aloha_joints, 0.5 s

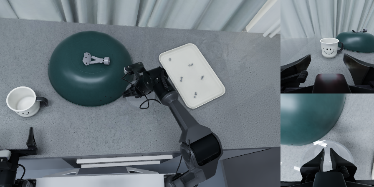R joints 23 100 -83 1 63 0, 356 -131 44, 20 10 -97, 40 -92 -1, 16. L joints 2 -2 3 -4 10 4, 184 300 69, 99 3 -12, 3 -100 -2, 100. Camera -4 4 847, 40 -17 -90, -4 -99 16
[0.032, -0.042, 0.049, -0.065, 0.177, 0.070, 1.00, 0.410, 1.742, -1.449, 0.019, 1.105, 0.000, 0.16]

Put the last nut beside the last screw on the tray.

[0.032, -0.042, 0.049, -0.065, 0.177, 0.070, 1.00, 0.417, 1.759, -1.406, 0.004, 1.038, 0.003, 0.15]
